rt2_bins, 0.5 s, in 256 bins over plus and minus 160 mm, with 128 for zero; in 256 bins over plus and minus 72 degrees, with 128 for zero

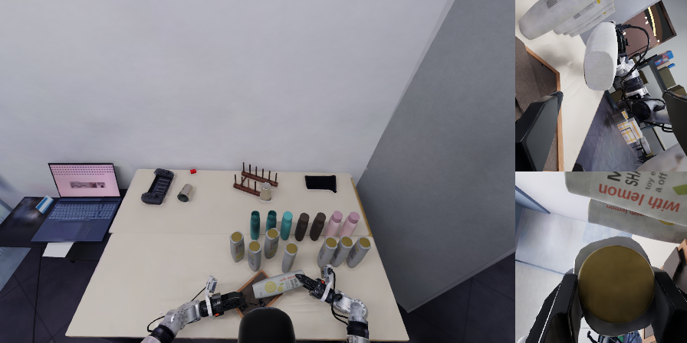R 276 -125 131, 49 86 14, 27 0 -96, 39. L 217 75 126, 25 -97 0, -48 -13 87, 75. Camera -43 44 1009, 69 -4 -72, -4 -100 2

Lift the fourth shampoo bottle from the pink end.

0 128 128 127 130 128 128 210 128 128 127 128 128 128 21
